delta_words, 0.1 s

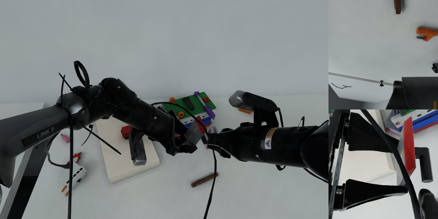R 105 378 251, -45 73 52, 88 46 12, 18. L 43 415 287, 71 71 3, -20 16 97, 52. Camera 585, -2 73 68, 100 3 0

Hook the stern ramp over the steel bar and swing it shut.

R left 1 down 6 away 4 tipleft 1 open 1 L right 0 close 40
